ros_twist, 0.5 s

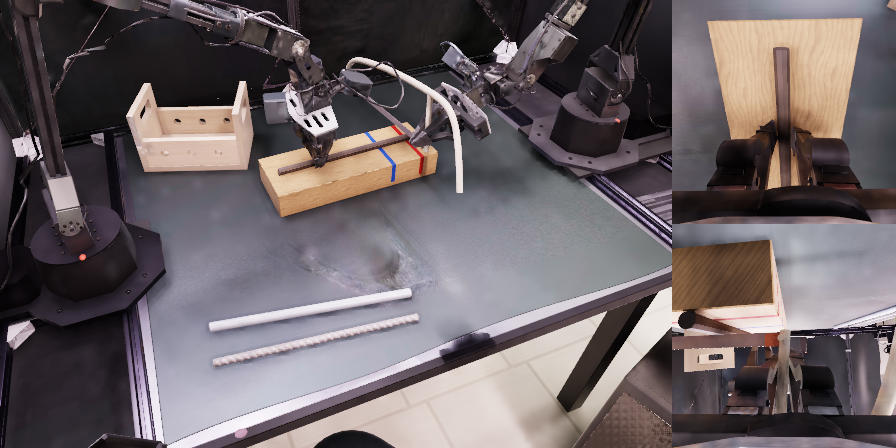R 39 -103 93, -1 93 -38, -100 2 6, 2. L 92 68 64, 0 -14 -99, 100 2 0, 12. Camera -619 305 596, 68 -26 -68, -36 -93 -1

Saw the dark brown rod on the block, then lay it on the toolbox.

right_twist: {linear: {x: 0.002, y: 0.000, z: 0.000}, angular: {x: 0.00, y: 0.00, z: 0.00}}
right_gripper: {position: 0.000}
left_twist: {linear: {x: 0.000, y: 0.000, z: 0.000}, angular: {x: 0.00, y: 0.00, z: 0.00}}
left_gripper: {position: 0.000}
